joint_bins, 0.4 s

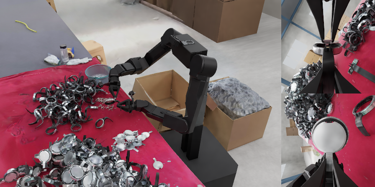R joints -34 29 35 -97 -102 -30 57, 463 -60 169, 18 86 -48, 7 -50 -87, 11. L joints 20 -13 -62 86 -50 32 -39, 458 -5 136, 97 -18 15, 4 -50 -86, 16. Camera 815 1428 1233, -27 -78 -56, -94 33 0

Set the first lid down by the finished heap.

128 126 129 129 129 127 127 0 128 128 128 128 128 128 127 0
